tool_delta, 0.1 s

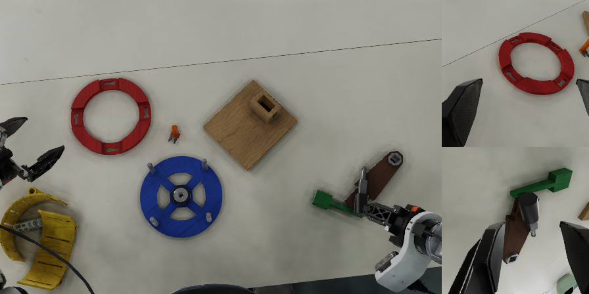R 248 846 113, -35 86 36, -80 -48 36, 44. L -288 831 242, 60 43 67, 79 -16 -59, 82. Camera 919, 0 97 26, 100 0 0

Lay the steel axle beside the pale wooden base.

R503506502504498481499
